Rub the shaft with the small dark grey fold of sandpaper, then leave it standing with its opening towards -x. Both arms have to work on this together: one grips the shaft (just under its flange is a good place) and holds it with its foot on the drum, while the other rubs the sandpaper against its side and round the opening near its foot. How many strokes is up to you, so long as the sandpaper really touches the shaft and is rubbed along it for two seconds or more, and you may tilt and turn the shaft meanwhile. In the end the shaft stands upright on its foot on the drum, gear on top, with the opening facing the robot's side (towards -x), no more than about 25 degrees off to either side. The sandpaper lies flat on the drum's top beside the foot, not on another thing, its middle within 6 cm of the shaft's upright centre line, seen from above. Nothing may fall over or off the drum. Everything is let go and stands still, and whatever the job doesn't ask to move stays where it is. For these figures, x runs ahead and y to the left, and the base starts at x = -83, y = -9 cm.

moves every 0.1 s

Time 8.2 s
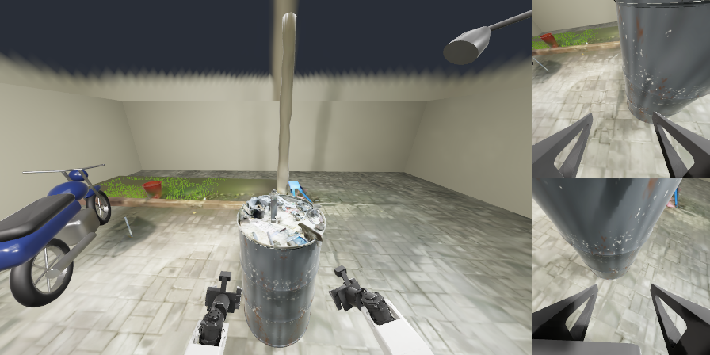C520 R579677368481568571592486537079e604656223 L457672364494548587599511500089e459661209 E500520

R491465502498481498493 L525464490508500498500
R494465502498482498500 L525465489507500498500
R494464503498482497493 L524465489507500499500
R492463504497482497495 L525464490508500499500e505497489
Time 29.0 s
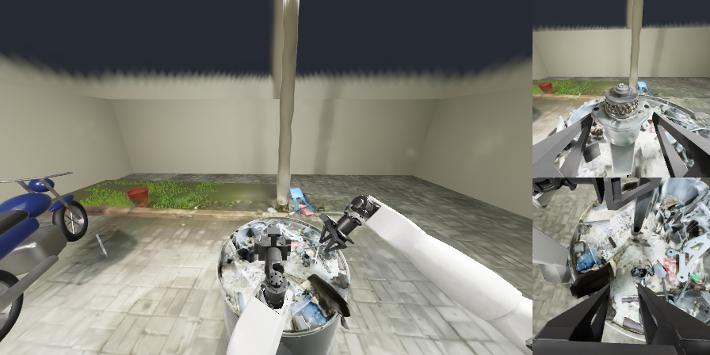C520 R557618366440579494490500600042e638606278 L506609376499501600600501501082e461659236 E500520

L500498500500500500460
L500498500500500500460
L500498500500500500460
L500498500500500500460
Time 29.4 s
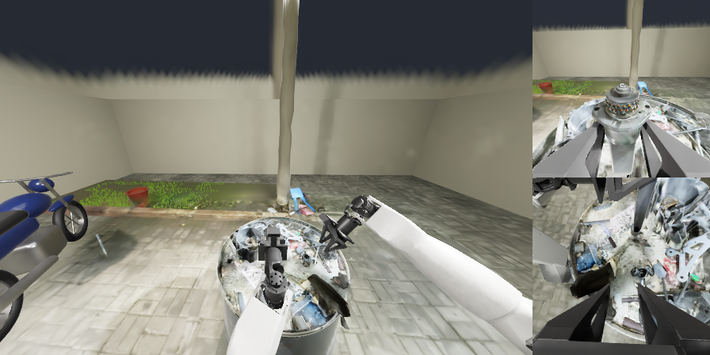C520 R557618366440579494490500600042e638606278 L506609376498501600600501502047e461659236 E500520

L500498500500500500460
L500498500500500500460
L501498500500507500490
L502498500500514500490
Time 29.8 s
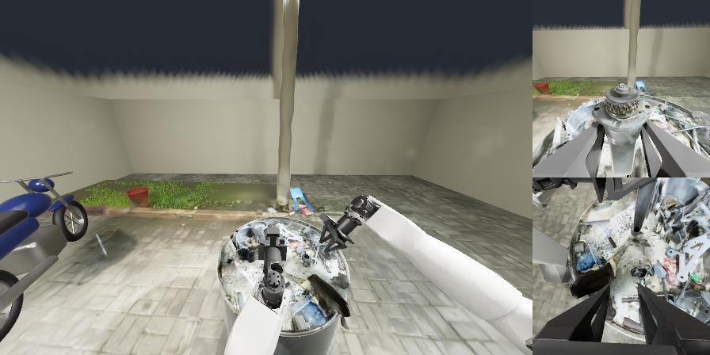C520 R557618366440579494490500600042e639606278 L506609376504501600600501496047e458659237 E500520

L502498500500518500490
Re509486500 L500498500500518500490
R488506496500494500500e503486506 L500498500501517500490
R479510494500488499500 L501498499501517501490
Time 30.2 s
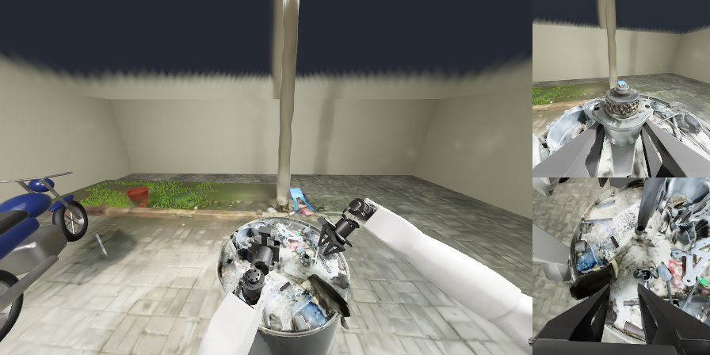C520 R555621365440580490486501599042e639604278 L506609376529501596596500471047e445657238 E500520

R482505498501492500500 L500498499500510501490
R474509495500491500500 L499497500500510500490
R470515491500487499500e490492514 L500497500501513500490
R478511494500490499500e496488512 L502497499500511500490
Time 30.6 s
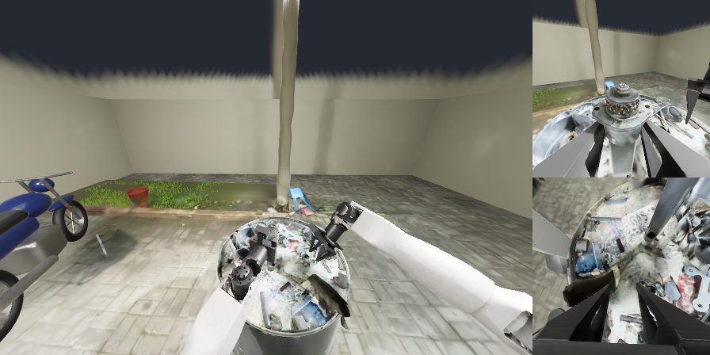C520 R546628362444581481471502596042e635604283 L507609375546501589589500454047e436655240 E500520

R477505496501491500500 L499497501500510501490
R475504498502489501500 L500498501501513501490
R480507497500492500500 L500497500501511500490
R474513492499491500500e489492513 L498497501500509500490
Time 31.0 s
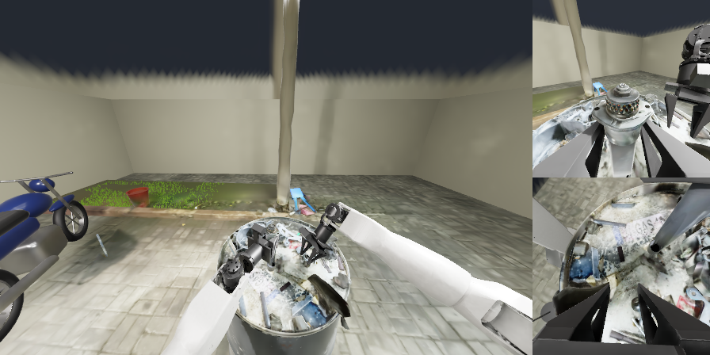C520 R537631360447581476459501591042e630603288 L508609375559501581581500441047e428652243 E500520

R472516490500488499500e488489515 L499497501500512501490
R479507497501491499500 L500497500500511500490
R476504498501490500500 L499499500500511500490e488491509
R476511493501488500500 L500500500501513501490
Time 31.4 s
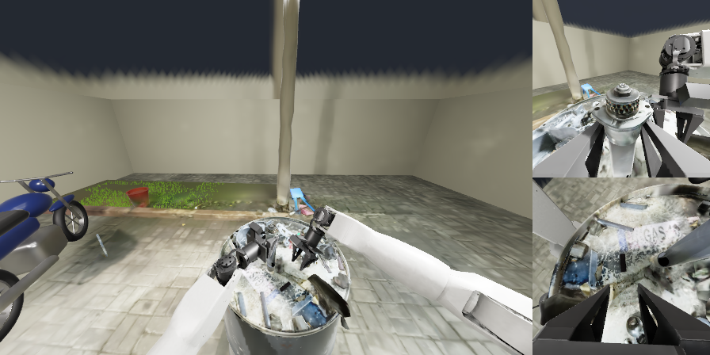C520 R529636359452582469447500585042e626602292 L509609374572500569569500428047e423649246 E500520

R481512493500492500500e491490511 L500501500500510500490
R484513491499496500500e497489507 L497501502501508501490
R489507496 L499502501501510501490
R491502500 L498503502500510501490
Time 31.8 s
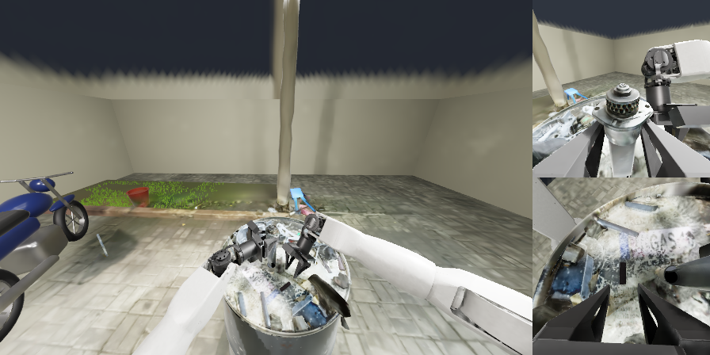C520 R524641355454582466442501581042e623601295 L509609373583499556556501417047e419646250 E500520

R491507496 L497503503500507501490
R491508495e500493503 L497503502500505501490
R493509494e502491503 L497503503500504501490
R496505495 L497504503500503501490
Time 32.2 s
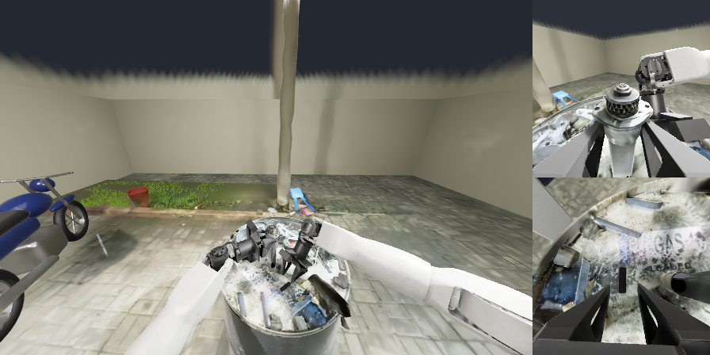C520 R521646353455582465441502581042e622601295 L509609373588498548548501412047e417644253 E500520

R496499500 L497505503499503502490
R495501498 L497504503499503502490
R495504497 L497504503500503501490
R497502497 L497505504
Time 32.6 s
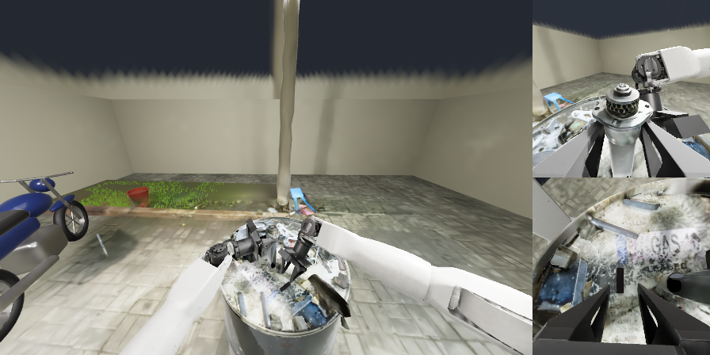C520 R520646354454582467442501581042e622600296 L510609373590498543543501410047e416642255 E500520

R497501497e502493502 L496503505
R498501498e502493502 L497503504
L497504504
R499496501 L497504504
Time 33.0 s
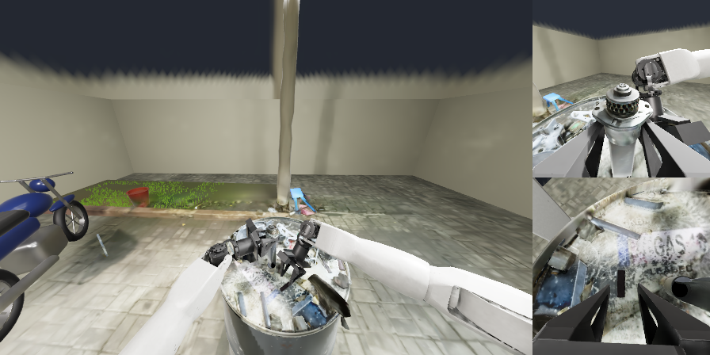C520 R519647353455582466442501581042e622600296 L510609373591498542542501409047e416642255 E500520

R499497500 L497503504
L497502504
L497503504
L497503504
L497502504
R501501498 L497502503
R500504497 L497503503
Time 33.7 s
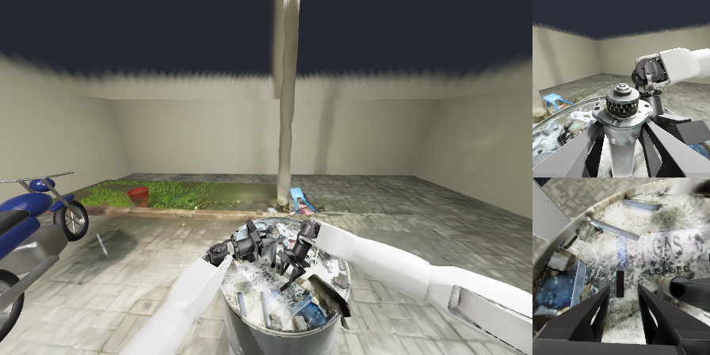C520 R519647353454582466442501581042e622600296 L510609373591498542542501409047e416642255 E500520

R500504497 L498503503
R500505497 L498503503
R500507495 L498503503
R500505496 L498503503
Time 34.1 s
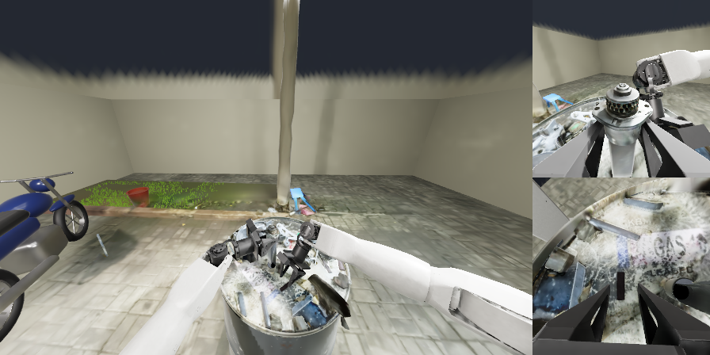C520 R519649352454582466442501582042e623600295 L510609373591498542542501409047e416642255 E500520

R501505497e502495500 L497503503
R500505498e502495501 L497503503
R501505498 L498503503
R500503501 L498503503
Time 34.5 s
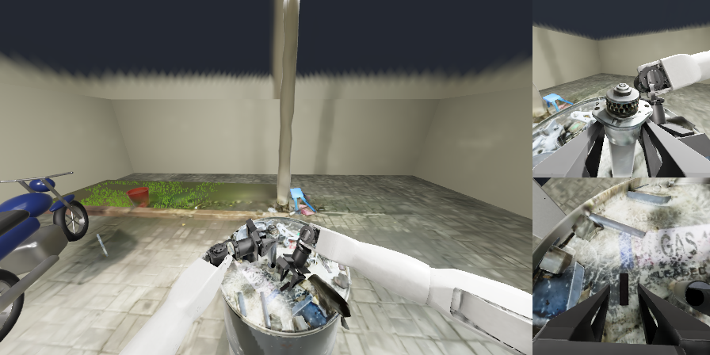C520 R519652351454582466442501581042e623600295 L510609373591498542542501409047e416642255 E500520

R501505500 L497503503
R500506499 L497503503
R500507499 L498503503
R500508499 L498503503
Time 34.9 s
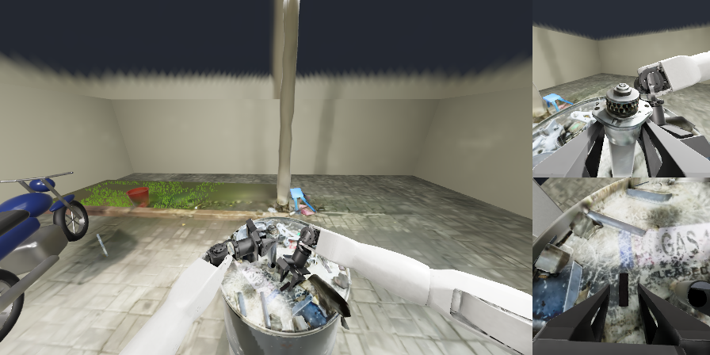C520 R519653351454582466442500581042e623600295 L510609373591498542542501409047e416642255 E500520

R500508499 L497503503
R500500500 L497503503
L498503503
L498503503
L497503503
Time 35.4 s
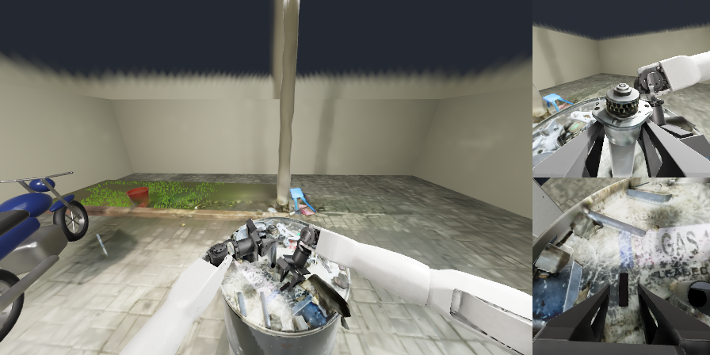C520 R519653351453582466442500581042e623600295 L510609373591498542542501409047e416642255 E500520

R500501500500500500460 L497503503
R500501500500500500460 L498503503
R499501501500500501473 L498503503
R499501500500500500490 L497503503
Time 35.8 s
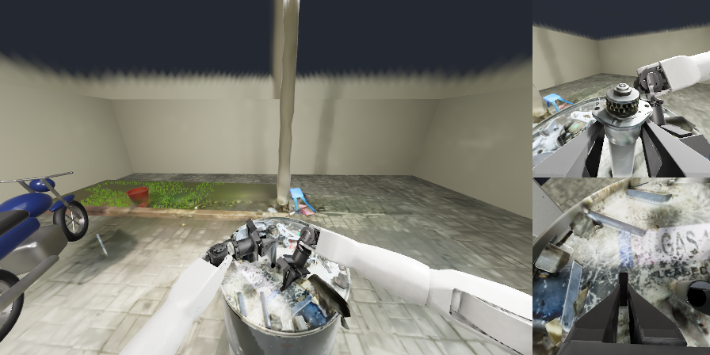C520 R519653351453582466442500581011e623601295 L510609373591498542542501409047e416642255 E500520

R500501499500500500490 L498503503
R500500499500500500490 L498503503
R501493500 L497503503
R503485501500501500490 L497503503
R502483503499508504490 L498503503
R502483504499514507490 L498503503
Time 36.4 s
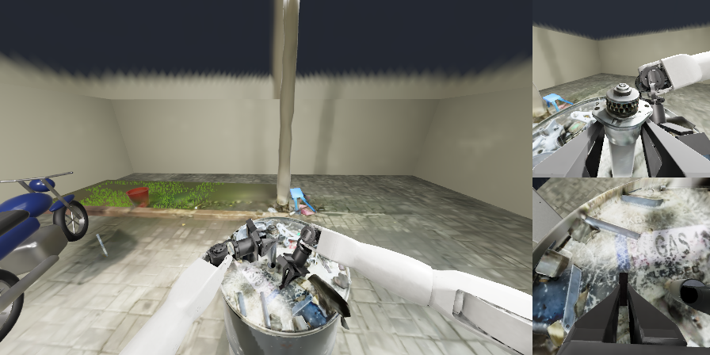C520 R518650352448580470448498585011e625601294 L510609373591498542542501409047e416642255 E500520

R505484506498516508490 L498503503
R507489504497516507490 L497503503
R504488506498516508490 L497503503
R503486507498515508490 L498503503
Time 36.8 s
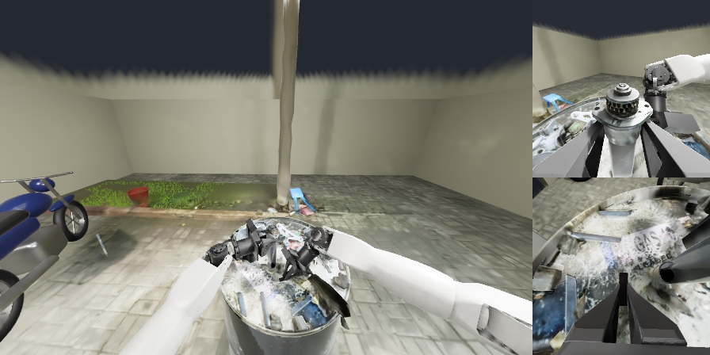C520 R519647355434573483470495595011e631604287 L510609373591498542542501409047e416642255 E500520

R504485509498515508490 L498503503
R503485511498516508490 L498503503
R503487508498516508490 L497503503
R503489506498515508490 L497503503
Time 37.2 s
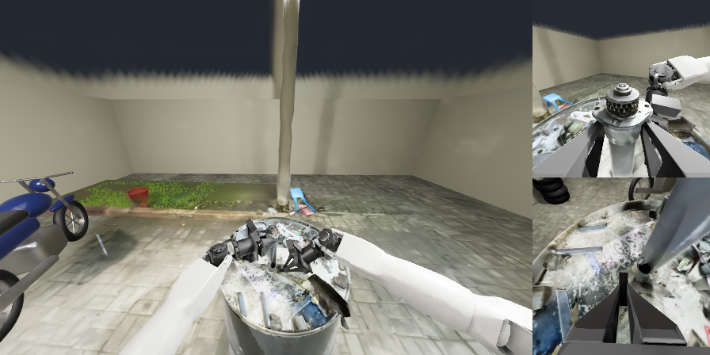C520 R519642361424565499494494600011e634607281 L510609373591498542542501409047e416642255 E500520

R502490504497515508490 L498503503
R502491504497515508490 L498503503
R502490504498515508490e503516481 L498503503
R502490504498515508490e501517480 L498503503
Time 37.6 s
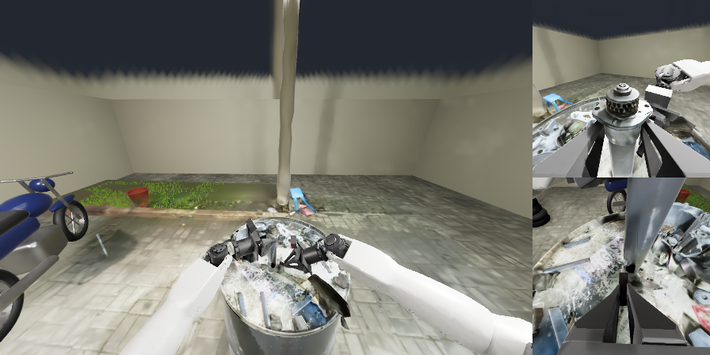C520 R520639365420557517518495598011e636613274 L510609373591498542542501409047e416642255 E500520

R500492503497515508490 L497503503
R499493502497514508490 L497503503
R499494499498507505490 L498503503
R498494498 L498503503
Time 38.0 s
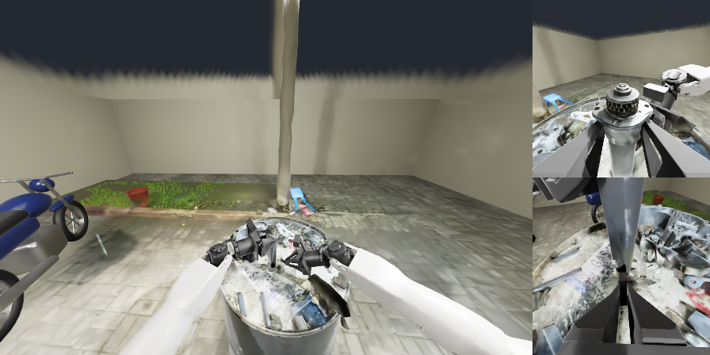C520 R521639366420552529534500594011e636618269 L510609373591498542542501409047e416642255 E500520

R498492499 L497503503
R498491500 L498503503
R498491500 L498503503
R499491500 L497503503
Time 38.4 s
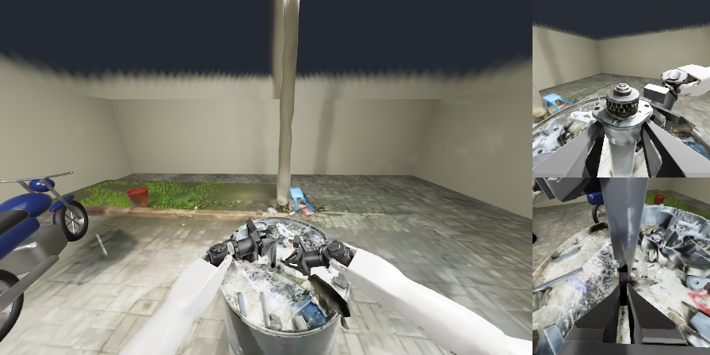C520 R520639366419552529533500594011e636618269 L510609373591498542542501409047e416642255 E500520

R499492500 L497503503
R500495500 L498503503
R500497500 L498503503
R500497500 L498503503
R500498500 L498503503
R500497500 L497503503
R500498500 L497503503
R500498500 L498503503
R500498500 L498503503
R500498500 L498503503
R500498500 L498503503
L497503503
L497503503
L498503503
L498503503
L498503503
L497503503
L497503503
L498503503
R498498501 L498503502
R496498501 L498503503
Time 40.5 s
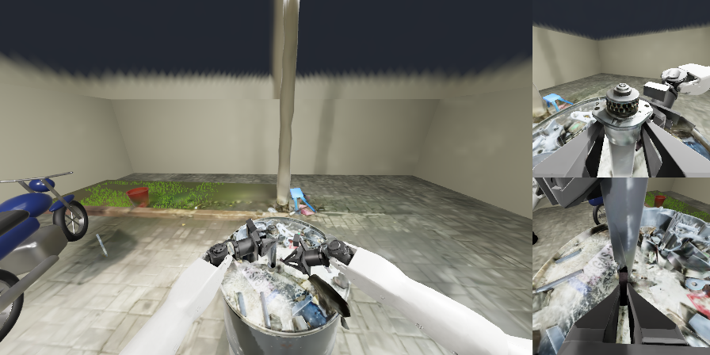C520 R520638366419551528533500594011e636618269 L510609373591498542542501409047e416642255 E500520

R494498502 L498503503
R493498502 L497503503
R493499502 L498503503
R494500502 L498503503
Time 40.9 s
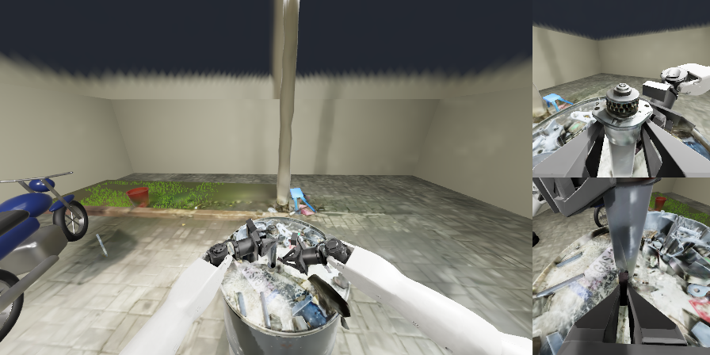C520 R517637367418550528533501595011e634619270 L510609373591498542542501409047e416642255 E500520

R493501502 L498503503
R493500502 L498503503
R494500503 L497503503
R495500503 L497503503
